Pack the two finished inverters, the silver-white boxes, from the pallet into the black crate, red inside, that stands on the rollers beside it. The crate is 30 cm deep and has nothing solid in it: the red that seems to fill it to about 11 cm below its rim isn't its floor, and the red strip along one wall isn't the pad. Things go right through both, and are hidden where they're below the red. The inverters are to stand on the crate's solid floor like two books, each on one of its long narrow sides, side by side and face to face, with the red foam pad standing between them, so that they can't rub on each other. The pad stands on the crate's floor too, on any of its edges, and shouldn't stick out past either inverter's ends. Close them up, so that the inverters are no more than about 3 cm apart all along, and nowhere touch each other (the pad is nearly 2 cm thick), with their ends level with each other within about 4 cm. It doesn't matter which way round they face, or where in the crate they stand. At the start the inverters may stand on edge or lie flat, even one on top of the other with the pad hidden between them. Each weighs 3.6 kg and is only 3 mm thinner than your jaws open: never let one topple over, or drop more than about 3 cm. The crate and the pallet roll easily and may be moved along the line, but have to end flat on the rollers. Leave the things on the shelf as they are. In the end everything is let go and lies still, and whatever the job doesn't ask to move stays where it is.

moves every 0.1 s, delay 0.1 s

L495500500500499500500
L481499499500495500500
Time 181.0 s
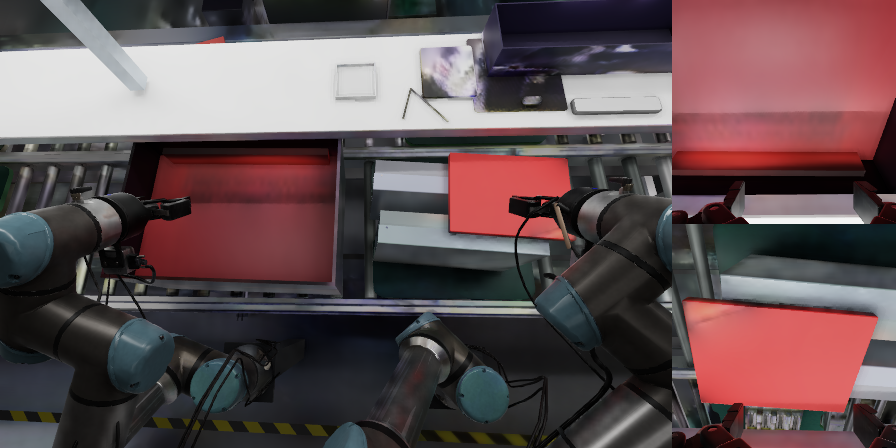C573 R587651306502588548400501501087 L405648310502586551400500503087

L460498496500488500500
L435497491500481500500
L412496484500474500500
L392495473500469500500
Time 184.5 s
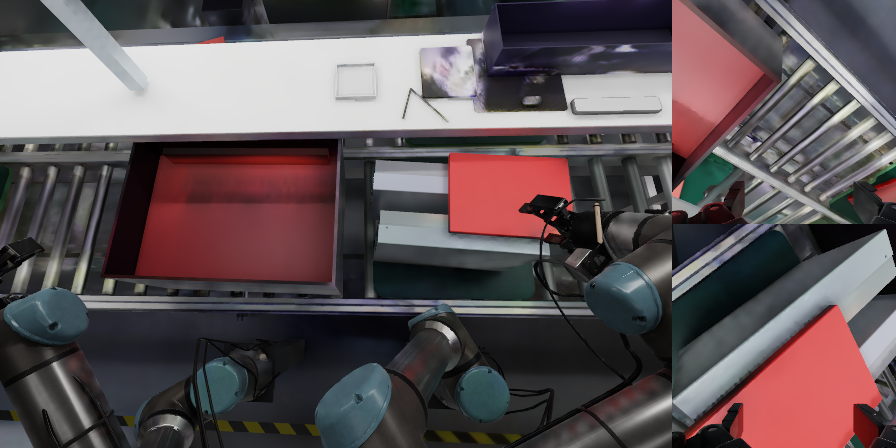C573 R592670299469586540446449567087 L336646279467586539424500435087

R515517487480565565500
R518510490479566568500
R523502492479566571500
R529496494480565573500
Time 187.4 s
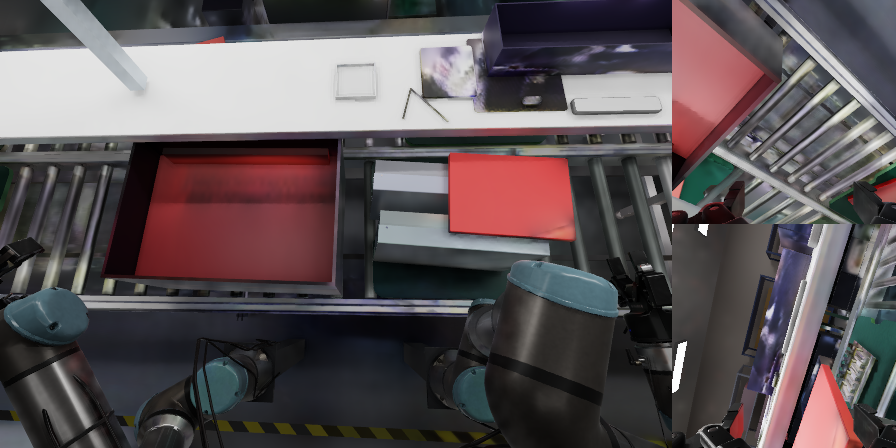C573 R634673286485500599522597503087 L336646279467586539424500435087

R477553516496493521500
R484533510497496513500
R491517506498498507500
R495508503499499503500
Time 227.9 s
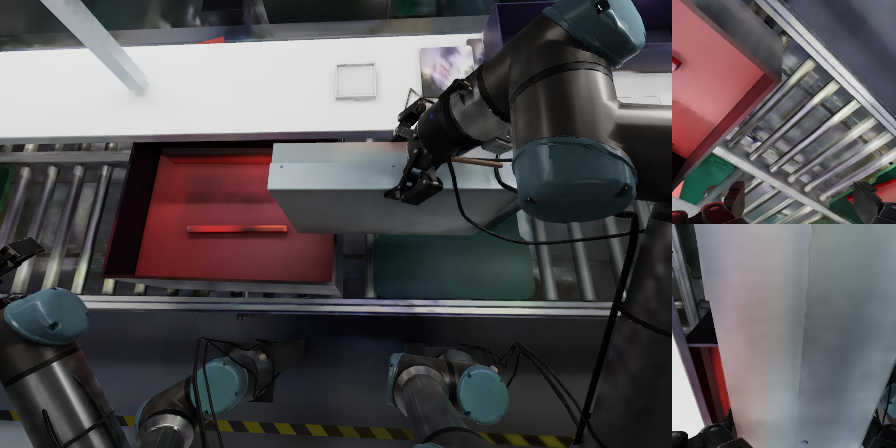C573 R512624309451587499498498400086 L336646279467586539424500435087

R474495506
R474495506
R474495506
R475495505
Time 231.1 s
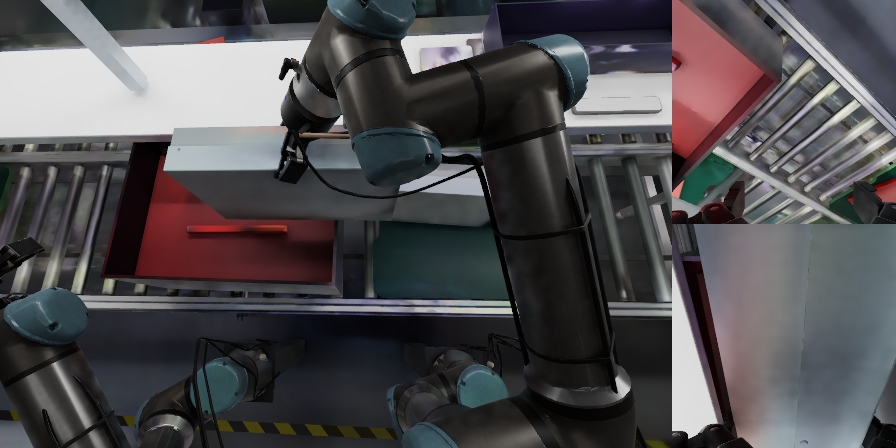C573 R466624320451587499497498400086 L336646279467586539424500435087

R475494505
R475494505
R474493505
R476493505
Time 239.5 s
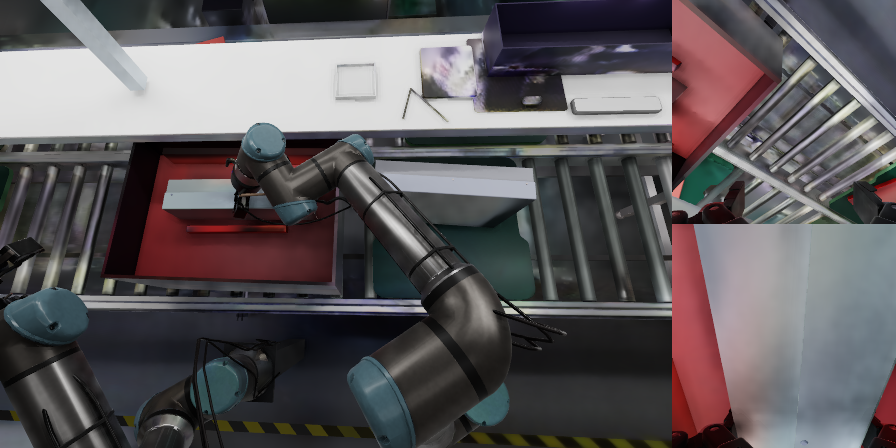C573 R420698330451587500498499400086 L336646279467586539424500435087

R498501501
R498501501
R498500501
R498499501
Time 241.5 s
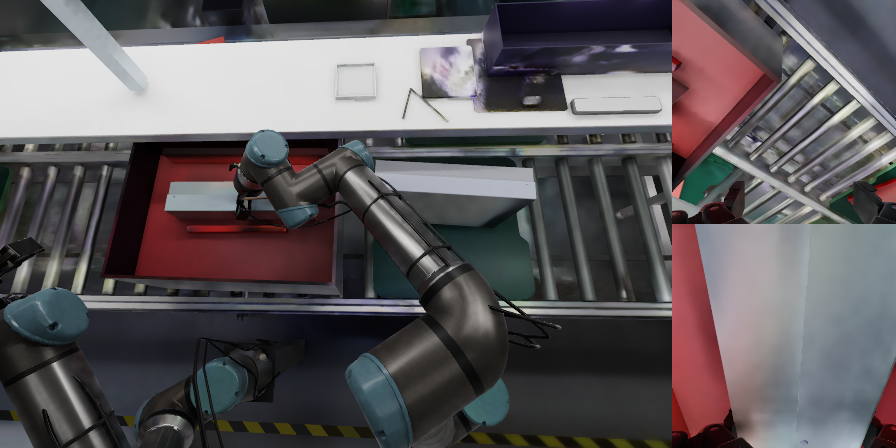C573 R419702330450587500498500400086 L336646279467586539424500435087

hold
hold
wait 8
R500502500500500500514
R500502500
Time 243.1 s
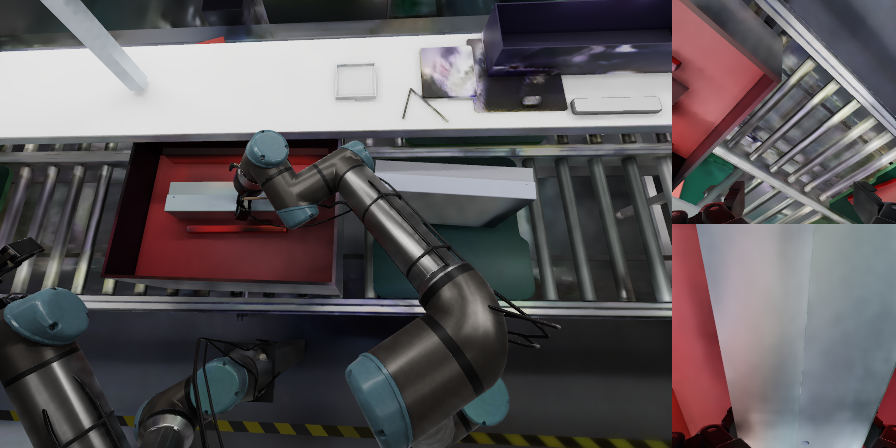C573 R419702330450587501499500400088 L336646279467586539424500435087

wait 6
R500496500
R500492500
R500486500
R499480500
R499474500
R499471500
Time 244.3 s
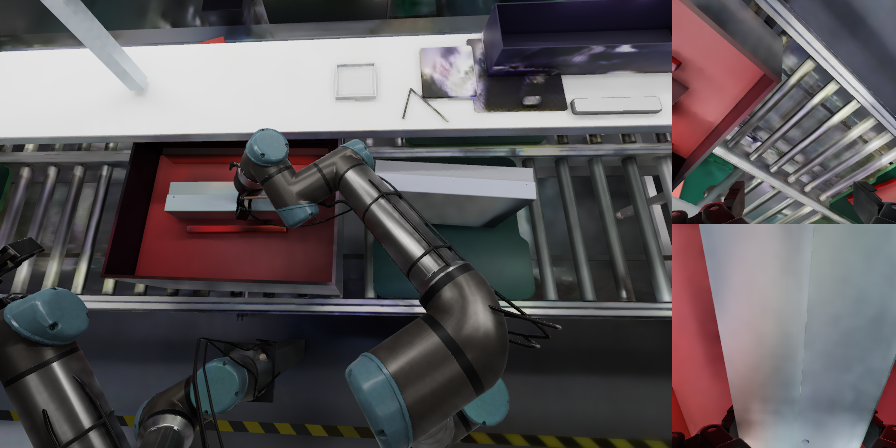C573 R420701330450587500499499400088 L336646279467586539424500435087

R499470500
R499470500
R500471500
R500477500
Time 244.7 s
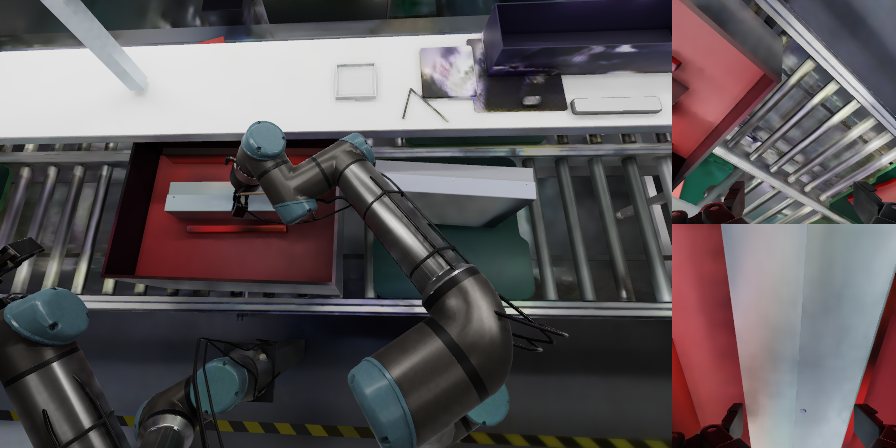C573 R420695330450587500499499400088 L336646279467586539424500435087

R500483499
R500488499
R499492499
R499494500
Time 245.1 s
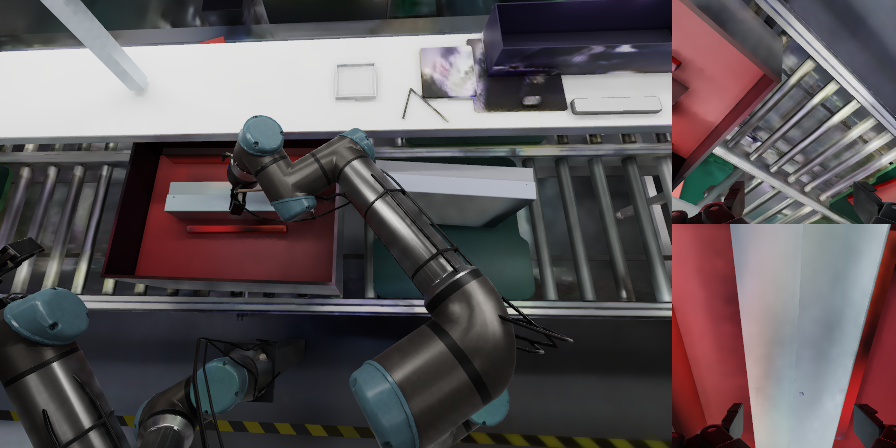C573 R420692330450587500498499400088 L336646279467586539424500435087

R499495500
R499496500
R499497499
R500498499
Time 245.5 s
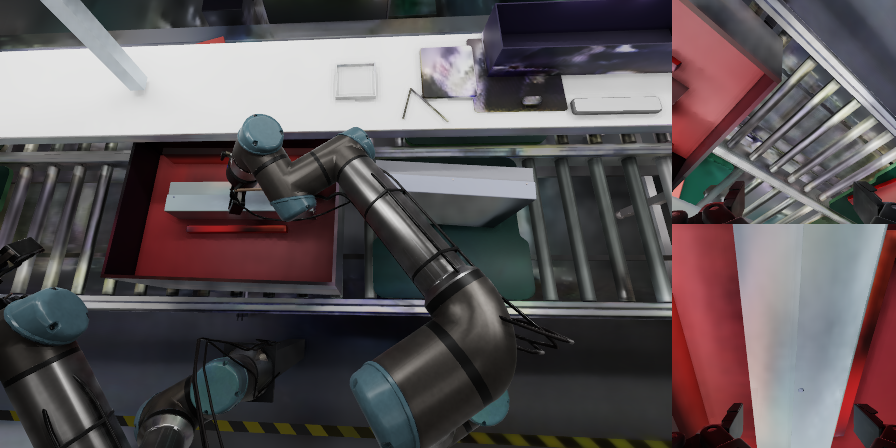C573 R420690330450587500498500400088 L336646279467586539424500435087

hold
hold
hold
hold
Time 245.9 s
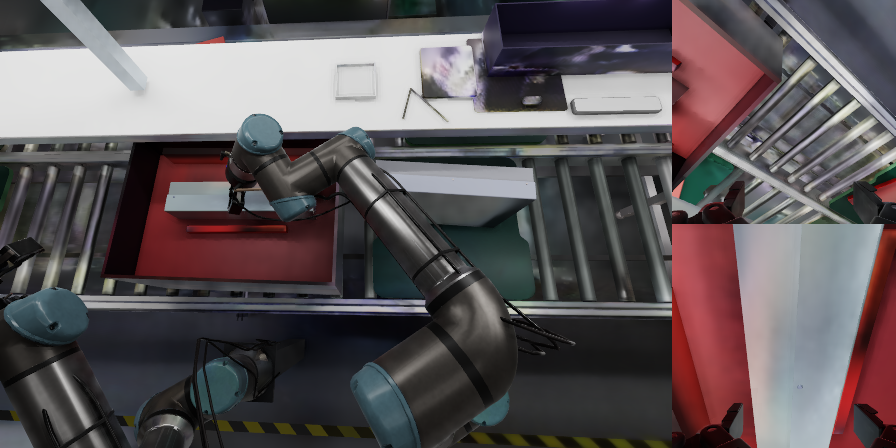C573 R419690330450587501498500400088 L336646279467586539424500435087

hold
R511495504
R541478512501500499500
R583455520501501498500
R628432521502501497500
R613441517502501497500
R636431506502501497500
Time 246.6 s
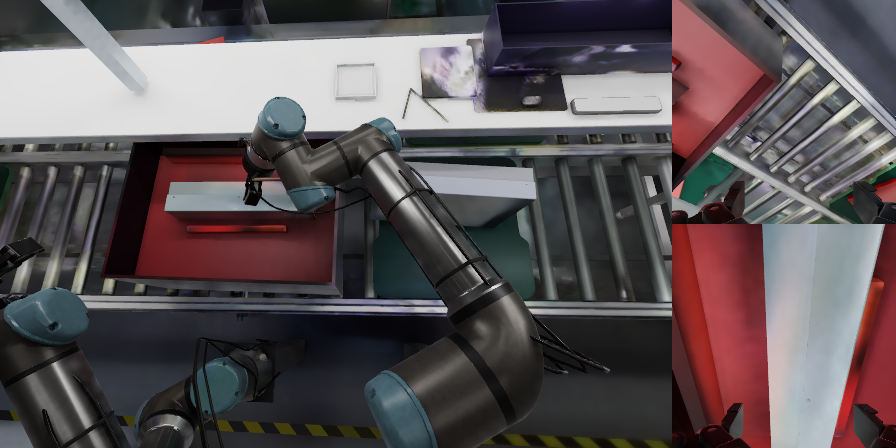C573 R436681334451587502498501400088 L336646279467586539424500435087

R601450500
R617443488
R622441475
R598453477
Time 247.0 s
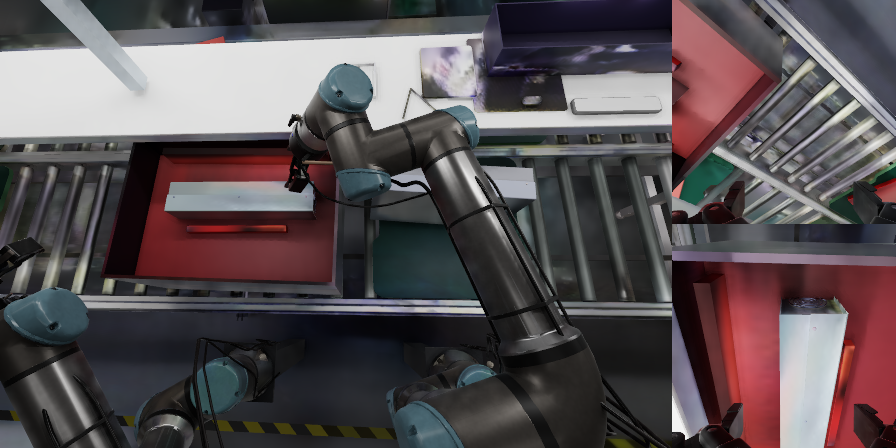C573 R464666334453588503498502400088 L336646279467586539424500435087

R593456470
R570467472
R549477479
R530486486
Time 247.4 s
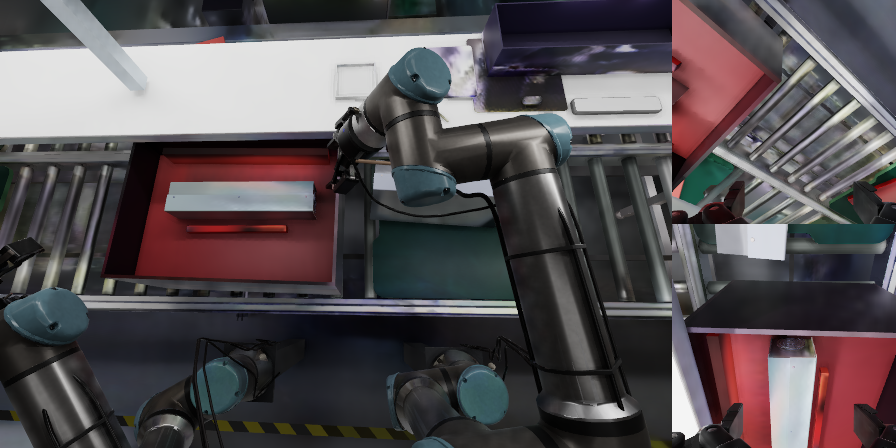C573 R487655327453588503497502400088 L336646279467586539424500435087

R516493492
R508497496
R504499499
hold
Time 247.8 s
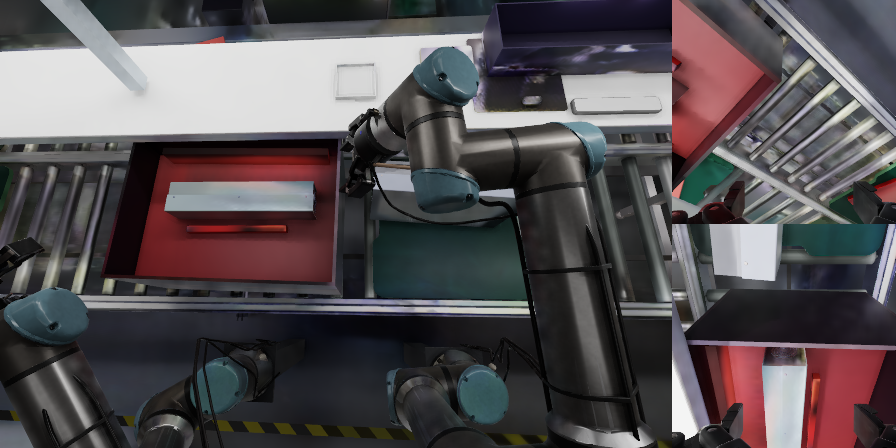C573 R493653324453588503497502400088 L336646279467586539424500435087

hold
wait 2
R508504505501501500500
R532514516
R566529529502502500500
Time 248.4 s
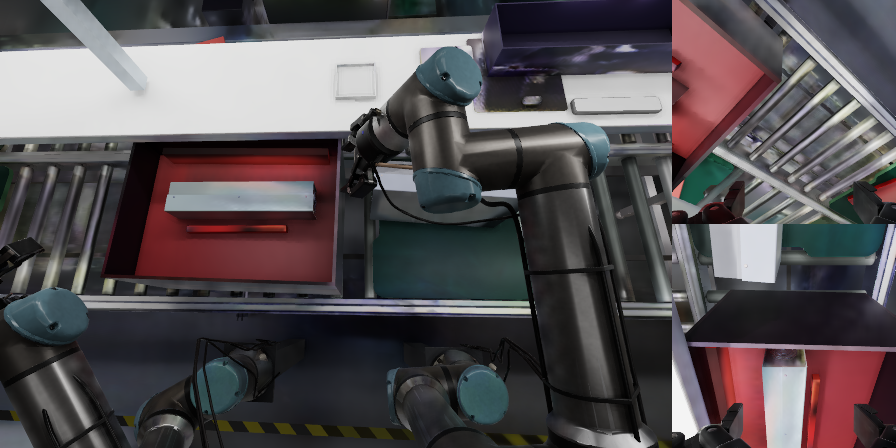C573 R494653325453588503497502400088 L336646279467586539424500435087

R604543539503503500500
R591538533503502500500
R614546531504503501500
R627551524505503502500
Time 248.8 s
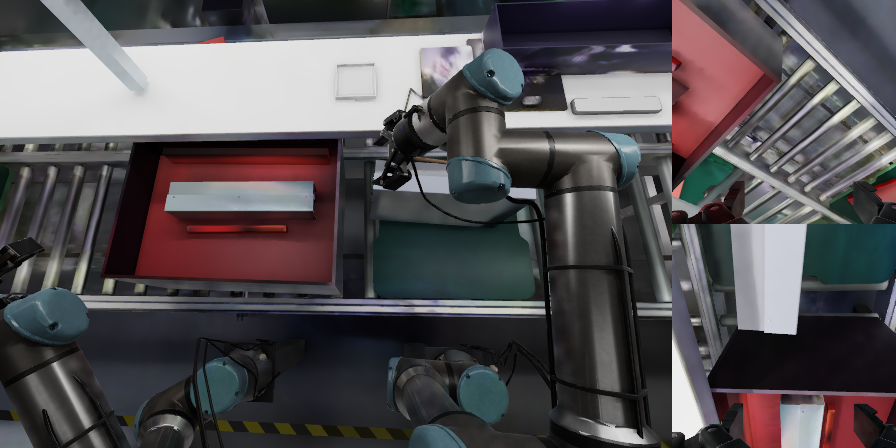C573 R513661332453588506495504400088 L336646279467586539424500435087

R604542517504503502500
R610544510504503502500
R602541503504503502500
R586534499504503502500
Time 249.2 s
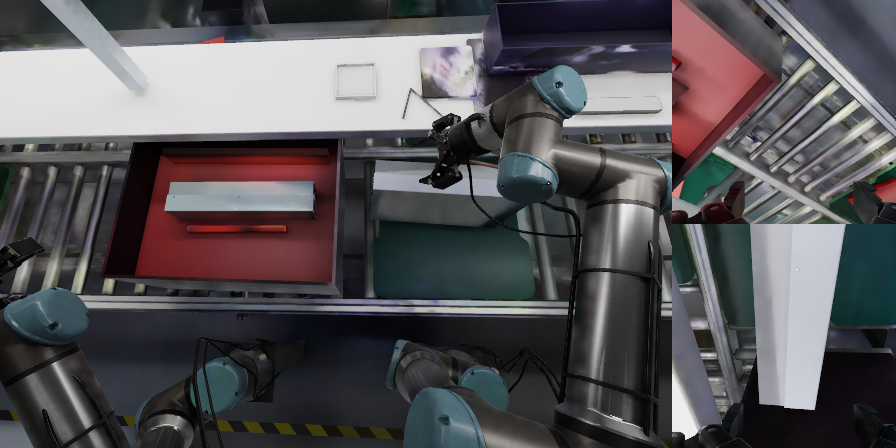C573 R540672337452587510493507401088 L336646279467586539424500435087

R562524498503502502500
R538515498
R520508499
R509504499
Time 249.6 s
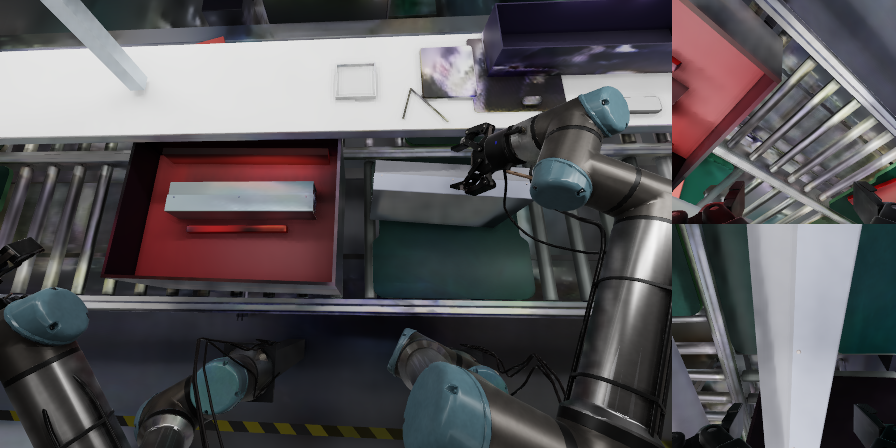C573 R557679336451586513491510401088 L336646279467586539424500435087

R504502499
hold
hold
hold
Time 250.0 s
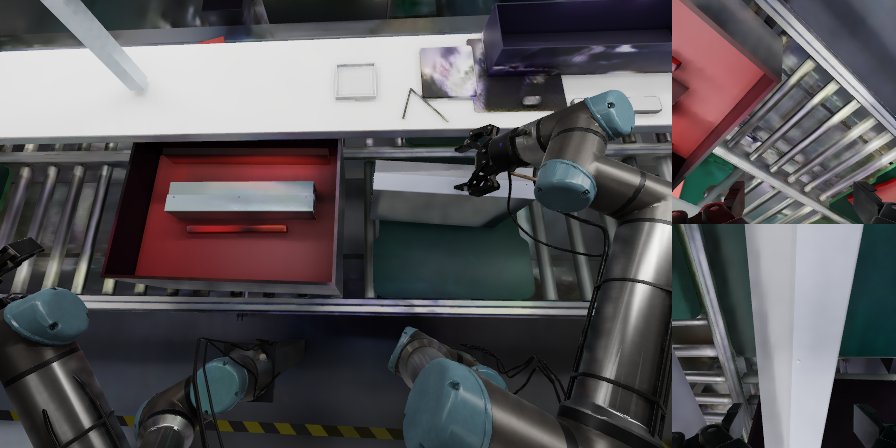C573 R559679336451586514491510401088 L336646279467586539424500435087

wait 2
R499505501
R500512501
R500517501
R501522501
R501524501
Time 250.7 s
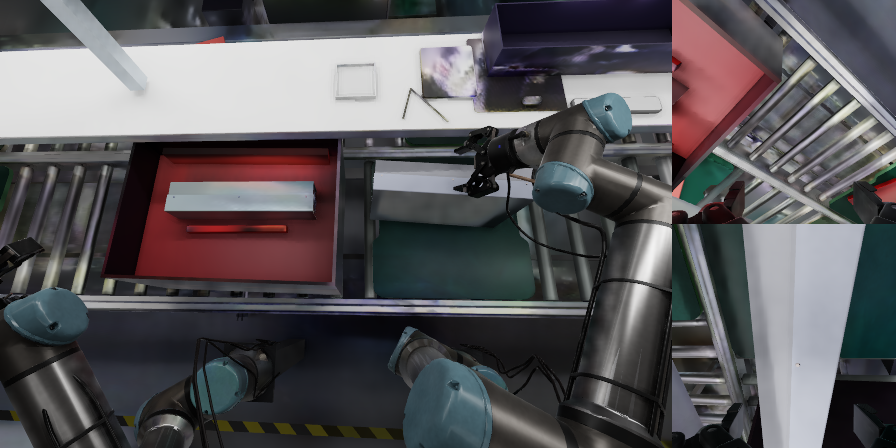C573 R559682336451586514491510401088 L336646279467586539424500435087

R501523501
R501523501
R501522501
R501517501
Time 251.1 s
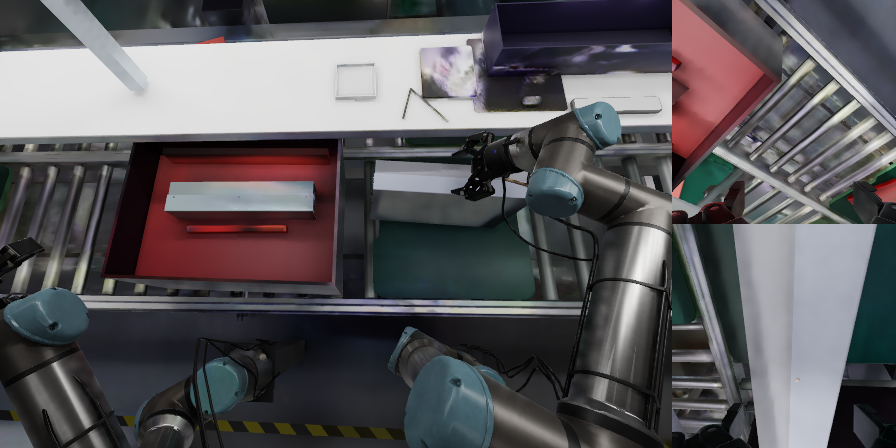C573 R559687336451586514491510401088 L336646279467586539424500435087

R501516501
R501515501
R501514501
R501511502
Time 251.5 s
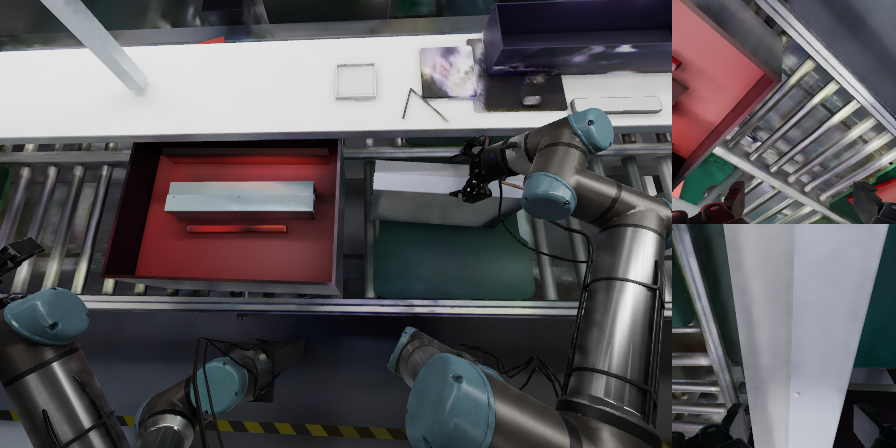C573 R559691336451586514491510401088 L336646279467586539424500435087

R501509504
R501507505
R501505505
R500505504498499500500
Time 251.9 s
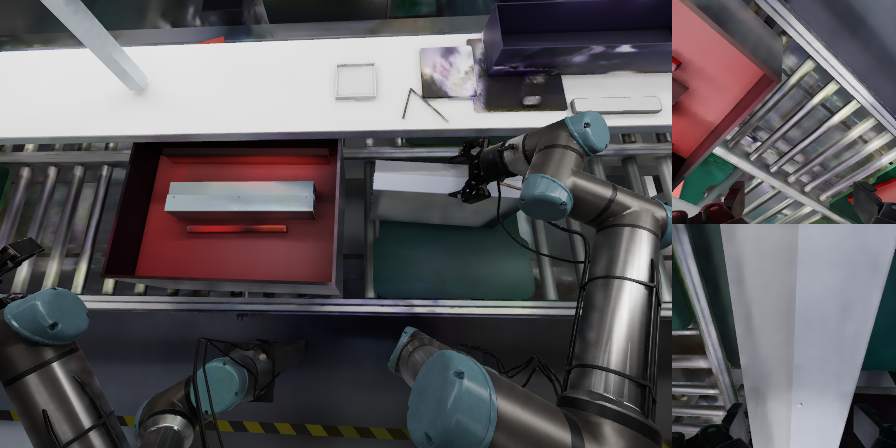C573 R559693337451586514491510401088 L336646279467586539424500435087

R500505503495499500500
R500505502493499500500
R500505501491500500500
R500506500492500500500
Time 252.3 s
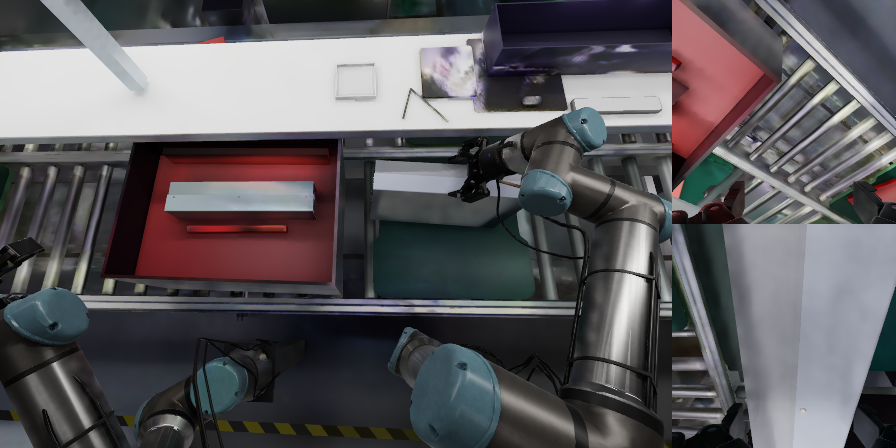C573 R559694337451586510491506401088 L336646279467586539424500435087

R500507500494500500500
R500507500495500500500
R500507500497500500500
R501506500
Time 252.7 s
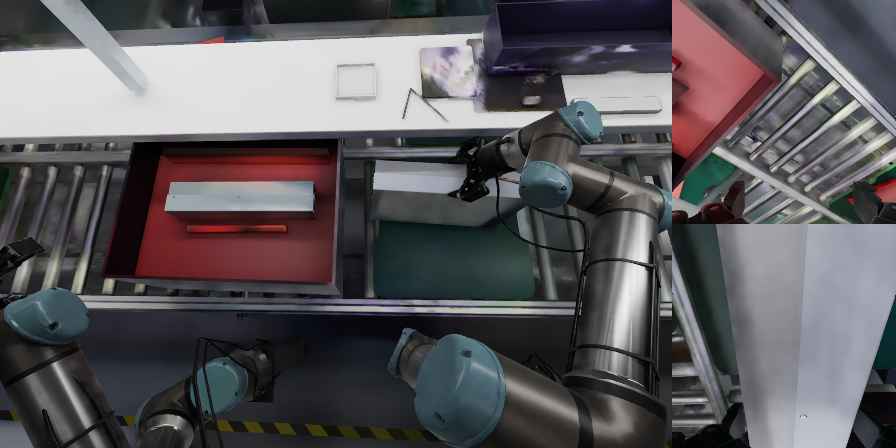C573 R559695337450587506491501400088 L336646279467586539424500435087

R501505500
R501505500
R500505500
R500506500
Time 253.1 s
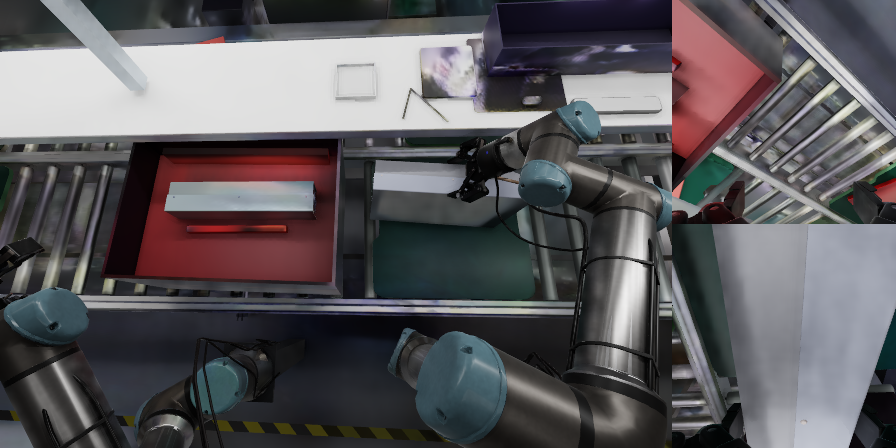C573 R559696337450587505491500400088 L336646279467586539424500435087

R500505500
R500505500
R500505500
R500505500
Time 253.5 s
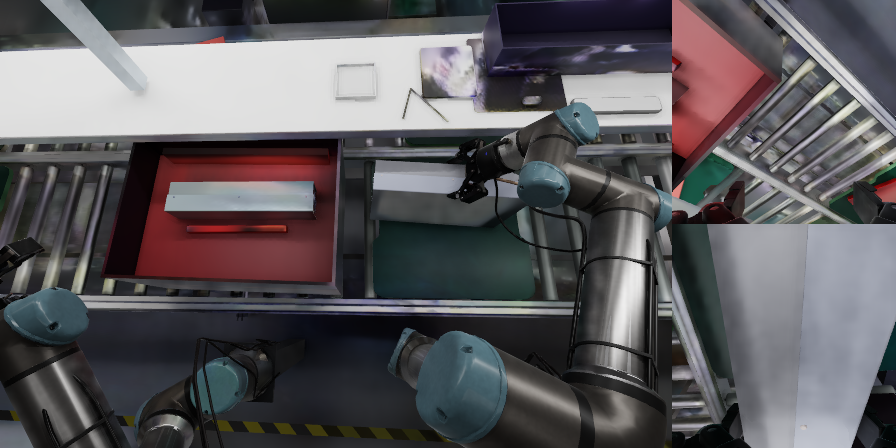C573 R559697337450587505491500400088 L336646279467586539424500435087

R500505500
R500505500
R500505500
R500505500
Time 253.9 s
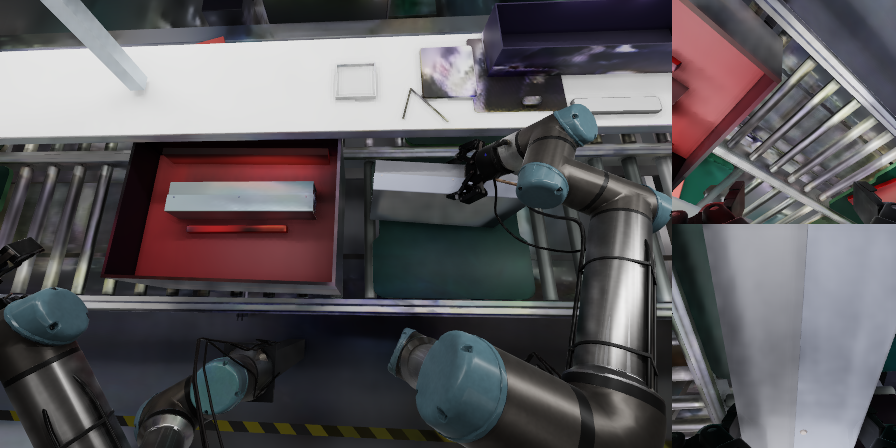C573 R559698337450587505491500400088 L336646279467586539424500435087

R500505500
R501504500
R501503500
R501503500
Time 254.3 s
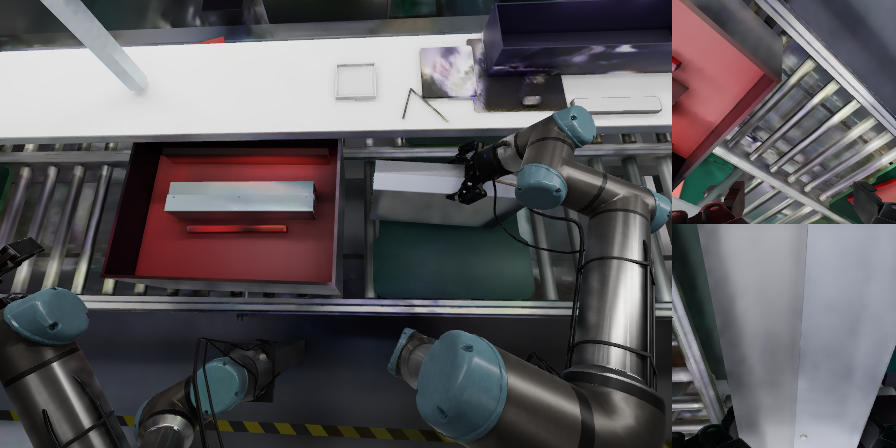C573 R559699337450587505491500400088 L336646279467586539424500435087

R501502501
hold
hold
hold
hold
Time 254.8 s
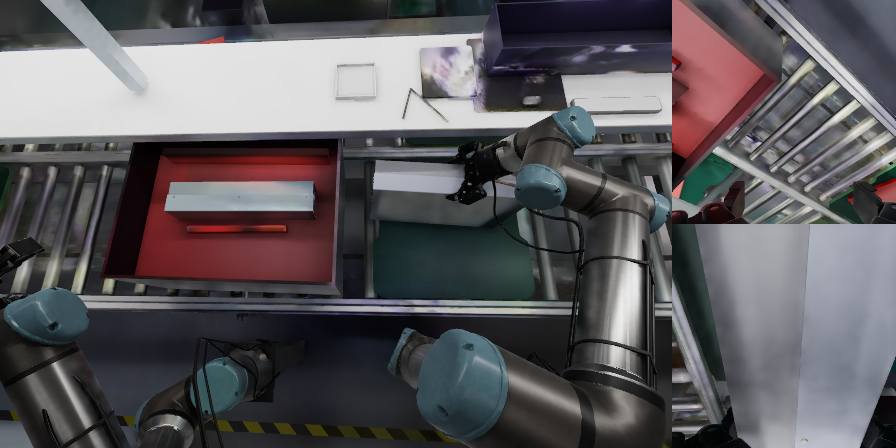C573 R559700337450587505491500400088 L336646279467586539424500435087

hold
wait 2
R500499500500500500460
R500499500500500500460
R499499500500500500460
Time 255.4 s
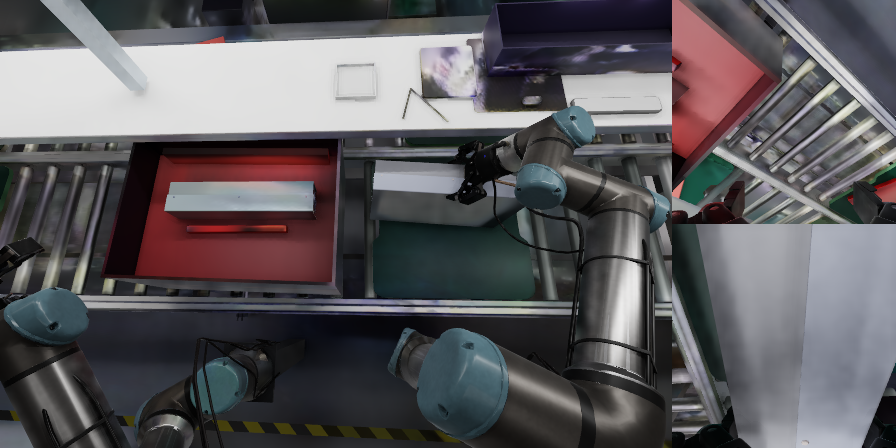C573 R559700337451587505491500400088 L336646279467586539424500435087

R499498499
R499497500500500500460
R499497500500500500460
R499496500500500500460
